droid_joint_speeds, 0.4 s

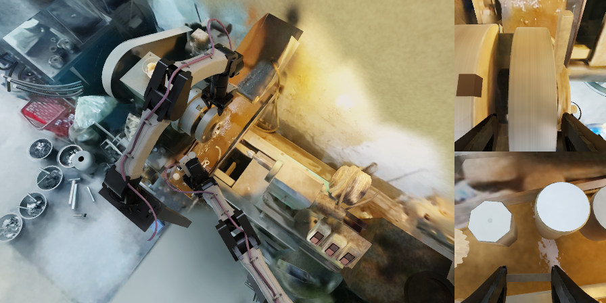R joints 69 203 161 -10 -8 -10, 209 293 -263, 10 63 -77, 99 -15 0, 33. L joints -1 150 123 -77 0 -1, 432 304 -19, -25 0 -97, 1 -100 0, 47. Camera 72 -23 819, 28 21 -94, 60 -80 0

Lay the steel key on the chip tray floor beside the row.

[0.00, 0.00, 0.00, 0.00, 0.00, 0.00, 1.00, 0.00, 0.00, 0.00, 0.00, 0.00, 0.00, 0.47]
